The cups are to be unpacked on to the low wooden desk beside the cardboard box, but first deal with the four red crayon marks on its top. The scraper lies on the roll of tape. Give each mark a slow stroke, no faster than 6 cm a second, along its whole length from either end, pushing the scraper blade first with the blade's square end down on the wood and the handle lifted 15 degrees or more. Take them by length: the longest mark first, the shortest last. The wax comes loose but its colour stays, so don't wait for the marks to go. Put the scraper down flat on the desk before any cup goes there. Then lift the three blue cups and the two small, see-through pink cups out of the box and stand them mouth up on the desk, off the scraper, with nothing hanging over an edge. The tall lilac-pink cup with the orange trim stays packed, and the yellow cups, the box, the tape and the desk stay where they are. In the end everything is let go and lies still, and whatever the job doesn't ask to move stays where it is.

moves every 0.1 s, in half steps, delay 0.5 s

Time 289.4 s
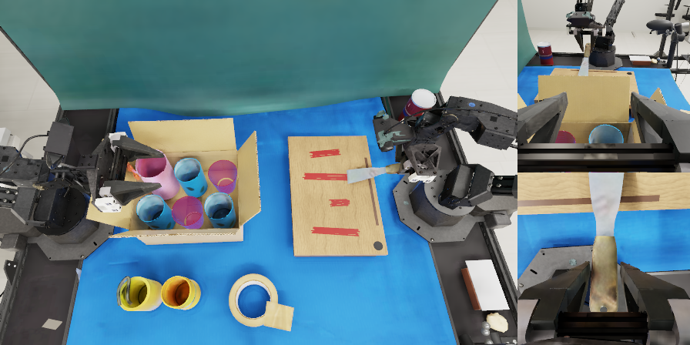C563 R586674340491600499504502600025 L456632320600502503503496400060

R466484506504498502490
R468484504
R468484504504498502490
R468482504
R466482504
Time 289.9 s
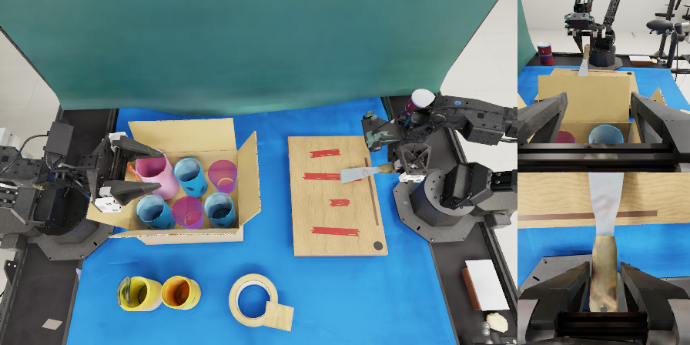C563 R581673340494600499504501600025 L456632320600502503503496400060

R466482506504500504490
R466482506
R466482504504498502490
R466484504
R466482504
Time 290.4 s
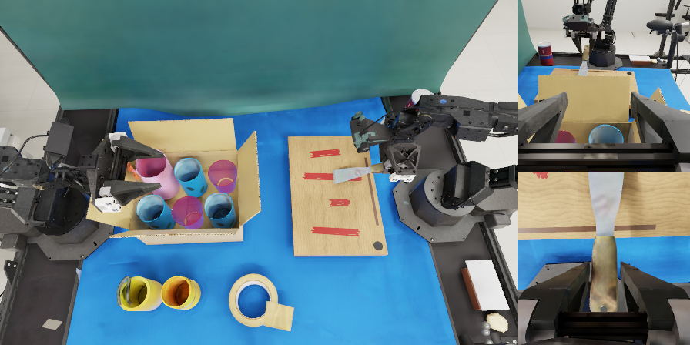C563 R576673340497600499503501600025 L456632320600502503503496400060

R468482504504500504490
R466482504
R466482502504498504490
R466482502504498504490
R466482504
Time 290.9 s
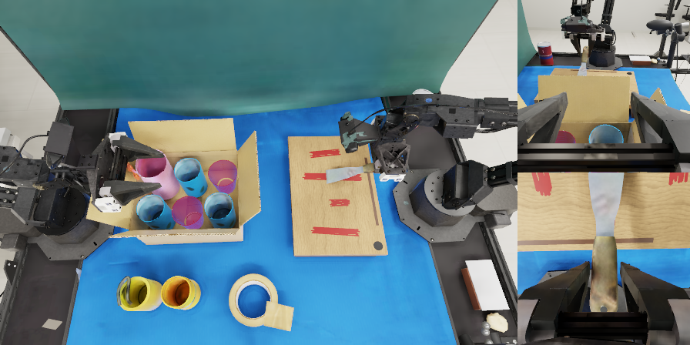C563 R571673340499600499503501600025 L456632320600502503503496400060

R466482504504500504490
R466482504
R466480502504498504490
R466480502
R468480502504498502490
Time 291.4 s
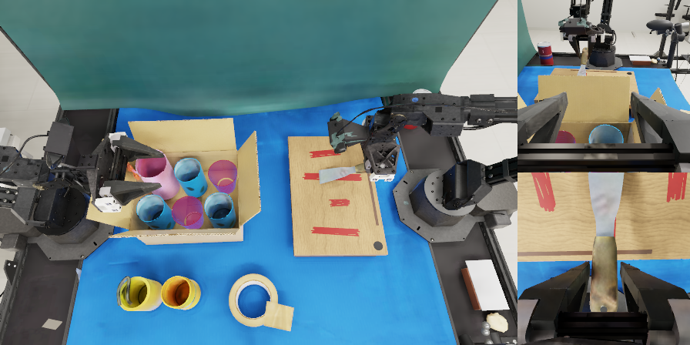C563 R566672340501600499504501600025 L456632320600502503503496400060

R468480502
R466480502
R466480502504498504490
R466480502
R466480502502500504490
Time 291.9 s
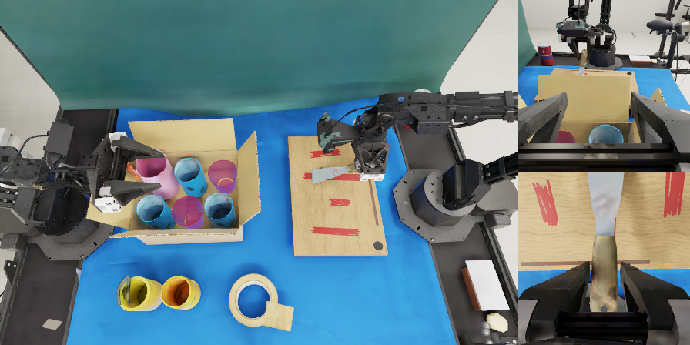C563 R562672341503600499504501600025 L456632320600502503503496400060

R466480502
R468480502
R468478500504498504490
R472472500504498506490
R474464501504498506490
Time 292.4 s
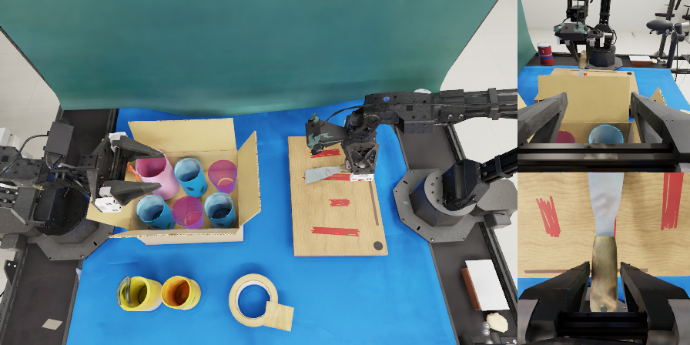C563 R556672341507600499504501600025 L456632320600502503503496400060

R486452499504500506490
R494440498504500504490
R524446471504498506490
R547458444504498508490
R572474420504498508490
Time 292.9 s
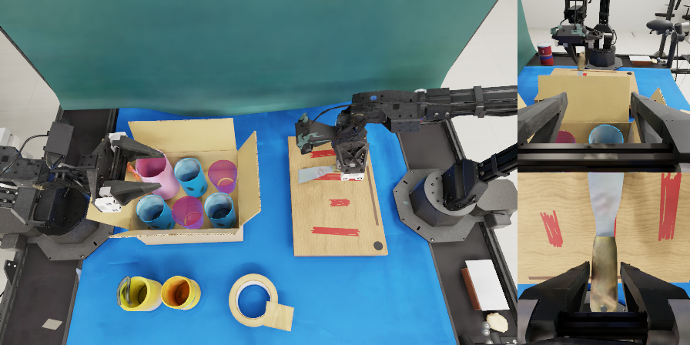C563 R552671341508600499504501600025 L456632320600502503503496400060

R589488409
R595494405502500504490
R597496403
R597498403
R597500405
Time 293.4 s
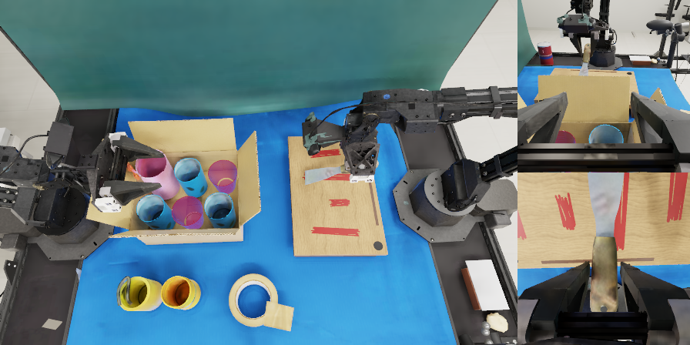C563 R559665333510600499505500600025 L456632320600502503503496400060

R585506419
R574512430498498504490
R542524460
R517532483
R500526496
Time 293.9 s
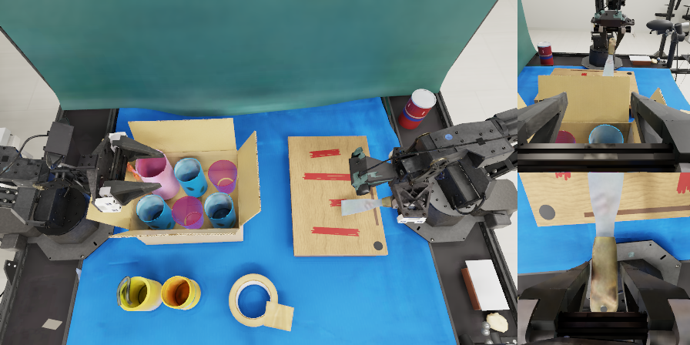C563 R581666311510600500507499600025 L456632320600502503503496400060

R498518498
R498508498
hold
hold
hold
